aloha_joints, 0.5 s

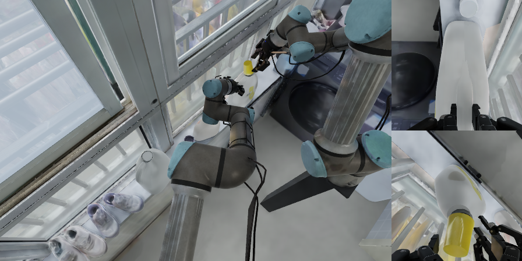R joints 51 -65 119 -150 -70 -81, 560 -509 352, 29 20 -93, -69 73 -5, 75. L joints 34 -7 43 -170 -114 23, 571 -446 232, 2 -75 -66, 100 3 0, 23. Camera 206 220 1220, 31 -30 -90, -70 -72 0
[0.598, -0.116, 0.749, -2.959, -1.986, 0.409, 0.27, 0.895, -1.131, 2.074, -2.621, -1.222, -1.416, 0.86]

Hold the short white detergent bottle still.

[0.596, -0.117, 0.754, -2.955, -1.983, 0.411, 0.00, 0.952, -1.056, 1.900, -2.400, -1.289, -1.290, 0.85]
